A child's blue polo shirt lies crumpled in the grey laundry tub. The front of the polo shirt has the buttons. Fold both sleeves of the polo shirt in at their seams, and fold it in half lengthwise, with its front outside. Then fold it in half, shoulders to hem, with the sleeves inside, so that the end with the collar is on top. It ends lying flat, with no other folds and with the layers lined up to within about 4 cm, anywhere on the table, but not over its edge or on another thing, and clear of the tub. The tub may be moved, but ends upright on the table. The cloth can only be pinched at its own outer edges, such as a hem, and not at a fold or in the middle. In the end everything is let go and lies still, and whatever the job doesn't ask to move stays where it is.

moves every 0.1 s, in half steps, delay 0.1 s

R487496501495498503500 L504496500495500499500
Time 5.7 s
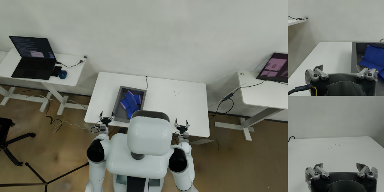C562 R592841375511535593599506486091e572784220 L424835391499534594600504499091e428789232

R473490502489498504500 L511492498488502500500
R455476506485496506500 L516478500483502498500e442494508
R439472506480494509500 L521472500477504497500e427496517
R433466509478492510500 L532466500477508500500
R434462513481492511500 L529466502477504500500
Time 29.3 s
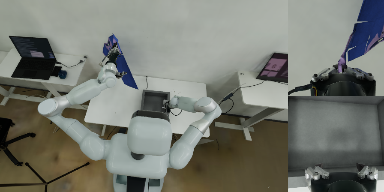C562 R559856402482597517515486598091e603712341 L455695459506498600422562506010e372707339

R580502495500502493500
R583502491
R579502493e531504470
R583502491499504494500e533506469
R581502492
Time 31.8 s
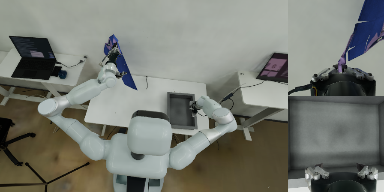C562 R618848396493599514512487598091e620710321 L455695459506498600422562506010e372707339

R446402511507504508500
R430410515509508511500e521476446
R417422512509510516494e523490447
R406424518511510519494
R406428513509510520492
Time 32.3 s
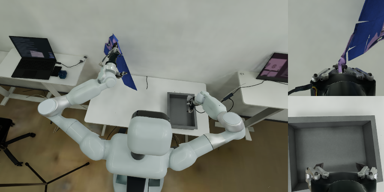C562 R602827398486597520521483596088e624702310 L455695459506498600422562506010e372707339

R405426516508508518495
R407428515508510518494
R405426516510510517500e513510471
R408428512508508518495e513514474
R403428513508508521500
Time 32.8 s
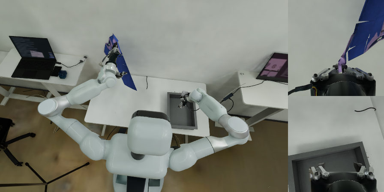C562 R579809401474592528533481593079e626701303 L455695459506498600422562506010e372707339

R408432512508510518495
R406430513508508518500
R405430512507508519495
R408428512506508518500
R405428512506506518494
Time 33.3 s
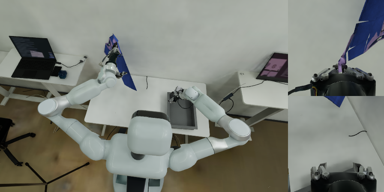C562 R555792404461585536545484588072e626701302 L455695459506498600422562506010e372707339

R405428512507506519500
R407432511506508518494
R407434508506508518500e484476521
R405434507506506518495e480468526
R407432508505504516500
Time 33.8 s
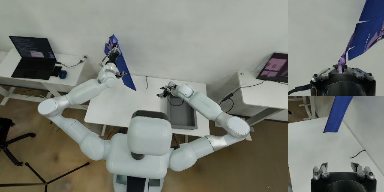C562 R531774408450575543556489582064e624698306 L455695459506498600422562506010e372707339

R423444508504502514500
R443458506504502511500
R472482503501502506500e488480507
R487494498e492480502
hold
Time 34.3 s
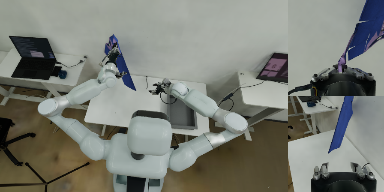C562 R517764409444569546559494581062e620693311 L455695459506498600422562506010e372707339

hold
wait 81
R488506500500506500500
R475510501500510500500
R450520494497514499500
R437524495496522500500e453462551
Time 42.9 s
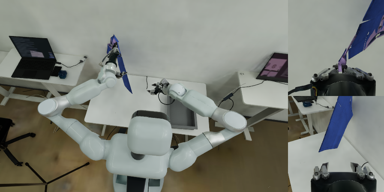C562 R514765410448569550565493576062e618691313 L455695459506498600422562506010e372707339

R427528490497522502500e442460559
R432530491499520498500
R432530491497520499500
R428528491497522502500
R426528492499520503500
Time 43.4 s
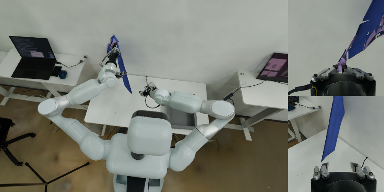C562 R499771411460569561581496558062e604686328 L455695459506498600422562506010e372707339

R425530491500520504500
R431534494500518504500e430530571
R434536499499514503500e433538567
R448538514499510503500
R459536522499506503500
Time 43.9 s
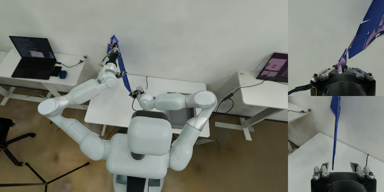C562 R484778412469567568591499542062e588689344 L455695459506498600422562506010e372707339

R477528520
R487524517
R491522519
R495516515e497526511
R495514512e502528511
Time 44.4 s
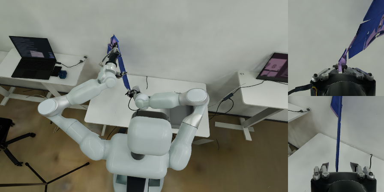C562 R479784416470567568591499540062e581694350 L455695459506498600422562506010e372707339

R495512512
R496512514
R494512510
R494512510
R497512511
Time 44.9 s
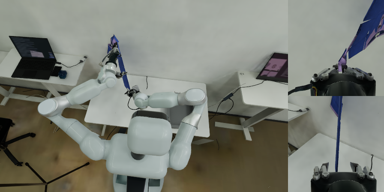C562 R478786419470567568592500540062e581698352 L455695459506498600422562506010e372707339

R498510508e501524506
R500506504500500500460e505520504
R499502503500500500460
R502500503500500500460
R501500502500500500469
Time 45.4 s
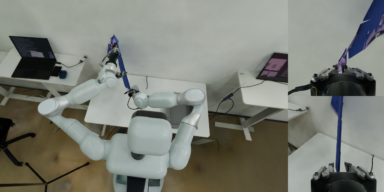C562 R477788420470567568591499541026e580700353 L455695459506498600422562506010e372707339

R501500502500500500480
R501500502500500500489
R501500502500500500489
R501500502500500500489
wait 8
R504498502 L498500501499500498490
R508498502501498497490 L497502502496500498490
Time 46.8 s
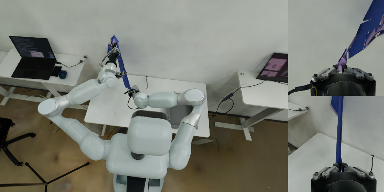C562 R477788421470567568591499541011e581700353 L456695459506498600422562506010e372707339

R516494507503496494490 L494504506494500494490
R519492509504496491490 L491504508493500492490
R528492512504494491490 L489506509492500491490
R531490514503492489490e523498489 L485508511489498490490e499518503
R541488518504492486490e526496485 L484512512488498488490e500518504
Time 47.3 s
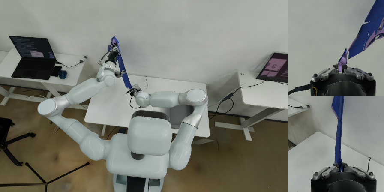C562 R482786422471567568589492545011e583698351 L455697461507504600426567503010e372708339

R537484520506492487490 L485516514487498486490
R546480524507490484490 L482518513485498486490
R552478525506488483490 L479516515482498485490
R560474532507488480490 L478518518481496483490
R563472533508488479490 L476522519480496482490
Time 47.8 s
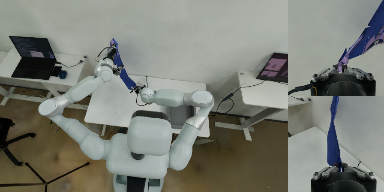C562 R492783427473569568581478554012e589694346 L451701464507517598435575492010e372710340

R564470534508488479490 L480526517480496482490
R563470533507486477490 L477526516480494482490e506514510
R562466535507486477490 L481528516480494482490e508514514
R560466535507488480490e493442469 L483530515480494482490
R558464536507488480490e485434470 L482532513481492483490
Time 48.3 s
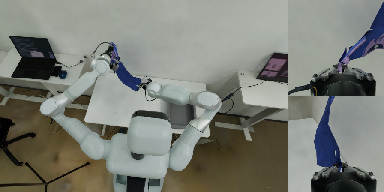C562 R506777434477570568566460563012e592686340 L446708467508534594449582475010e373712342

R557458538509486476490 L484532512481492483490
R557458538509486476490 L486536513478492483490
R554460538507486477490e475446473 L485536514478490483490
R556456539505486476490e464440475 L489538513478490483490
R554450545507484473490 L491542512477490481490
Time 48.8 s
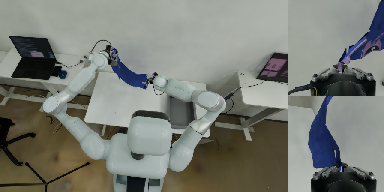C562 R520768443481570568547445569012e589673333 L443717470507550586464582456010e376712346

R549452543509484476490 L493540511478488483490
R545460536506486478490 L492538510479488484490e520512523
R538462533505488481490e468468489 L496534509481490488490e519512521
R531464533506488483490e469472490 L495530507484492489490
R523478519505494488490 L499518505490496492490
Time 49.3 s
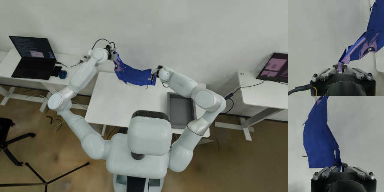C562 R530759452485571569525435572012e583665330 L442727472508564577480576439010e381713351

R518482515502496492490 L496516505491496493490
R515482514501492490490 L499518503491494493490
R515478517504494491490 L499516503491494493490
R508488509 L500510500494498497490
R504492507501496497490 L498508501496498498490
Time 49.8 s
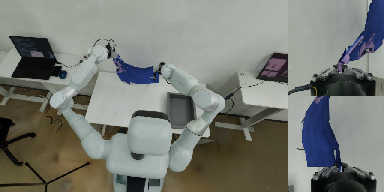C562 R535755455487570570516432571012e580663329 L442730473508569572486573433010e383713353

R507490508501496495490 L501510502495498496490
R512486512503496494490 L501512502493498495490
R505488509501496495490 L500510500494496497490
R507488508501498495490 L501508502496496498490
R505488509501496495490e505504501 L501508502496498498490
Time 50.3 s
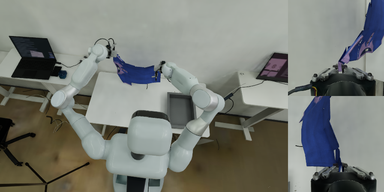C562 R537753457488571570511431572012e580662329 L442732474509571570490570430010e384713354

R504492507e510506501 L498508501e499488498
R502496503 L497506499e498488497
L496500500
L496500500
hold
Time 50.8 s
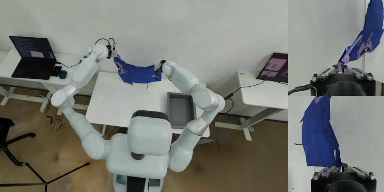C562 R537752458488570570509431571012e580663329 L443733474509572569490569429010e385712354

hold
hold
hold
hold
hold
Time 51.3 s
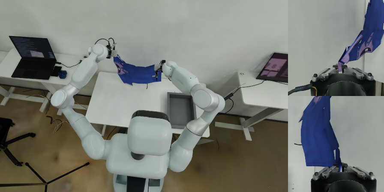C562 R537752458488570570509431571012e580663329 L442733474509572569491569428010e385712354

hold
hold
hold
hold
hold
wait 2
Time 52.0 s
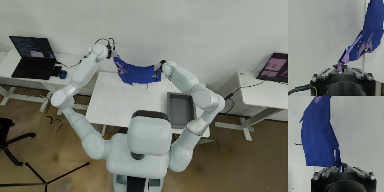C562 R537752458488570570509431571012e580663329 L442733474509572569491569428010e385712354

hold
hold
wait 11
R503504528 L503502528
R507506559 L507506559
R508510574 L511510570
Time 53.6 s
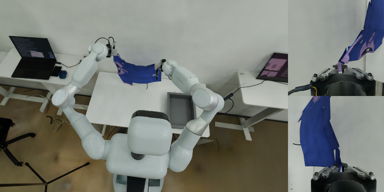C562 R538752461488570570509430571012e580664331 L443733478509572569491570429010e387711356

R508512574e489550553 L507512572
R507512572e494556552 L505510571
R499532522 L496530521
R491550473 L490548471
R489562446 L491556449
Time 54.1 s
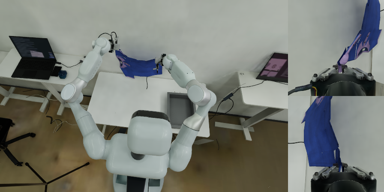C562 R539755474489570571509430571012e578673340 L444737489509572569492570429010e395712362

R494556446 L505554446
R495554445e537512488 L507554445
R495556445e536516490 L504554447
R491558445 L504554447
R491560445 L503554445e466540469
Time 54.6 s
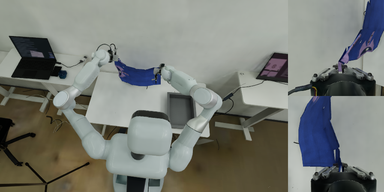C562 R538768461489570571509430570012e586675337 L442751477508572569492569429010e383719353

R492556442 L503552442497506495490e463542464
R492556440 L502550441495510491490
R493552441 L495544445496508493490
R493552441 L497546444496508493490
R495552440e501498497 L501548442497510490490
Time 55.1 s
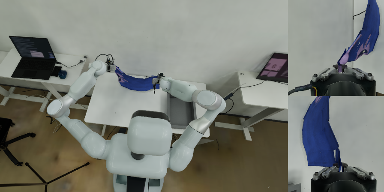C562 R535780448489569571509430570012e590677335 L440763463515573567492568427010e373727343

R493552441e496496500 L497546444497510490490
R493548441 L497546444496510493490
R491548441 L498548441496510493490
R492554440 L497548444497508490490
R494552443e489500509 L496546442497504495490
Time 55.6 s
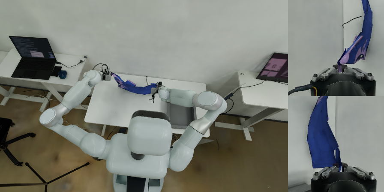C562 R533791434488569571509429570012e592678335 L439774449527573563492567426010e365731329

R495550447e481494511 L496544438
R496544454495498499490 L500542437
R493546453 L498546437496502500490e484506456
R493546453 L499546436e485504455
R496550449e480504517 L500542440
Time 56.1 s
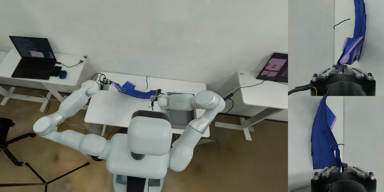C562 R532801423488570570509430571012e590679337 L437785435528574561492566425010e359731317

R497548451494500501490e473502518 L500544437496502500490
R494548450495498499490 L499546436
R493544453 L499544438
R495550447495500499490 L499546436497502502490
R495550447493500500490e478516522 L498546434
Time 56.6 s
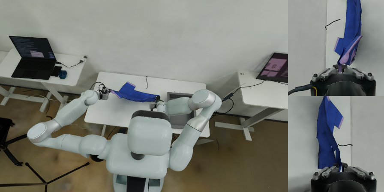C562 R531810412488571569509432572012e587683341 L435795420528574561492565424010e356728305

R494548450e475514524 L498544437496502500490
R495546452 L499546436
R493548448 L498546434
R492548447493500500490 L498546434496500500490
R495550447493500500490 L498546434
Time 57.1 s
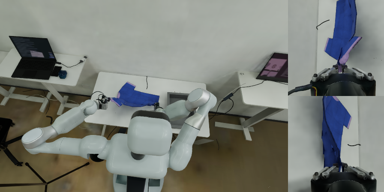C562 R529820401488573568510433574012e585688346 L433805405528575559491564423010e354722295

R494546450 L499544436496502500490
R495548447e484538523 L498546434494502501490
R495548447e483538522 L497544439
R493548448496498500490 L498548437
R494548450494500501490 L498548437496502500490
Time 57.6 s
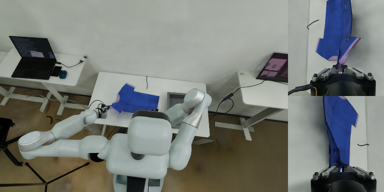C562 R528830391488573567510434574012e582698351 L432815391528576558491562422010e354717290

R494544455 L499552438493502500490
R494544455 L498552441
R494542455 L496552442e502486511
R494544455 L496554442e502488515
R495542456 L498554441494500501490
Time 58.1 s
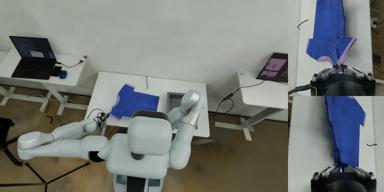C562 R527839382488574566510435575012e581709354 L430827378528577557491561421010e355713289

R495540459 L497552444494500501490
R495528473 L500532465
R498524476 L499528470
R498522480 L501526474
R497522479 L499528470
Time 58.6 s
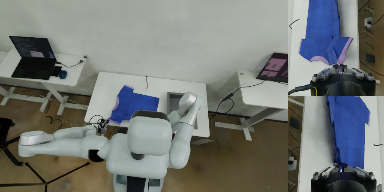C562 R526845375488574566510435575012e580718356 L429836368528578556491560420010e355714291

R499518482 L500522477
R498516485 L501518481
R500514488 L502514483
R498512489 L501514486497502499490
R498512489 L501514486
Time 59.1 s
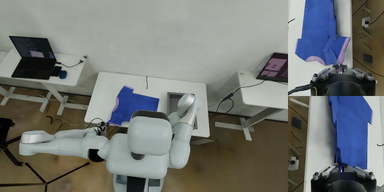C562 R526848372488574566510435576012e579722357 L429841364528579555491559420010e355715293

R498512489e507518496 L501514486
R498510489e510516497 L504512486
R500508493 L504506491
R501504497 L502504496
L503502498
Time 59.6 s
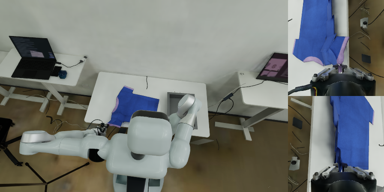C562 R525850370488575565510435576012e580725356 L428843362528579554491559419010e355715293

L503502498
L503502498
L503500498
L502500496
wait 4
R501502497499498498514 L499500505492500502490
R502504496499498498509 L497500511483500503490
R502502499499500498527 L501488530477500504490
R500500500500500500520 L501484534470500504490
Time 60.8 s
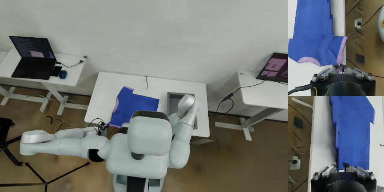C562 R526851370488575565509436576023e580724356 L428844361527585545489549414010e355716294

R500478493500498500513 L506480543470500504490
R504458486 L503482545470500504490
R507442496497500499500 L504486546470498504491
R509434507496500500500 L501488548469498507491
R507444540492500502500 L503492549470500504491
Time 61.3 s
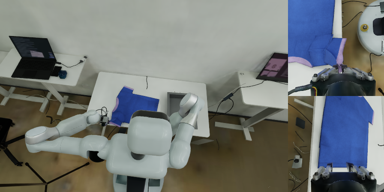C562 R527843368488577563509438578039e582717355 L429842366522596514487517402010e355725300

R508462565488500503500 L503496552472498503491
R506470566 L497498539483496503491
R508476569496502500500e492440486 L501500537485498502491
R506490566487502501500e493440483 L500504528476500502491
R508480581494500501500 L503502537480498502491
